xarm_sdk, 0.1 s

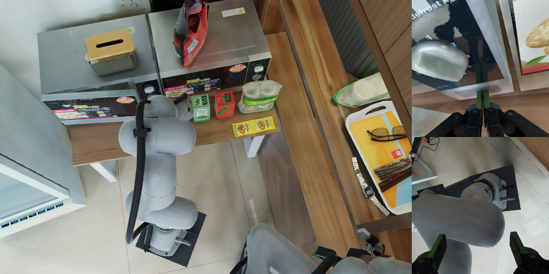R 18 -332 447, 3 35 -94, -24 -91 -35, 86. L 460 480 59, 57 61 -55, 51 -79 -34, 0. Camera -111 11 1589, 32 12 -94, 35 -94 0
right.set_servo_cartesian([18.4, -331.8, 446.7, -159.7, 3.3, -13.6])
right.set_gripper_position(850)
left.set_servo_cartesian([460.5, 480.1, 58.8, -148.5, -49.4, 8.1])
left.set_gripper_position(1)

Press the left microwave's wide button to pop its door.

right.set_servo_cartesian([18.5, -331.8, 446.6, -159.7, 3.3, -13.6])
left.set_servo_cartesian([442.8, 465.1, 59.1, -148.5, -47.4, 7.6])
left.set_gripper_position(2)
